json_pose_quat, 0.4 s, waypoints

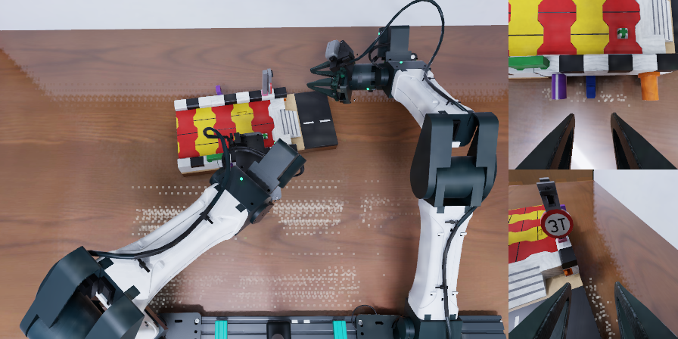R 550 -90 85, 23 91 -34, 97 -24 0, 40. L 303 54 98, 51 5 -86, 12 -99 1, 35. Camera 54 30 794, 35 2 -93, 0 -100 -2
{"right": {"position": [0.550, -0.090, 0.085], "rotation": [0.353, -0.644, -0.506, -0.452], "gripper": 0.040}, "left": {"position": [0.303, 0.054, 0.098], "rotation": [0.012, -0.962, -0.059, -0.265], "gripper": 0.035}}

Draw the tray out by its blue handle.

{"left": {"position": [0.301, 0.055, 0.077], "rotation": [0.017, -0.963, -0.059, -0.261], "gripper": 0.036}}
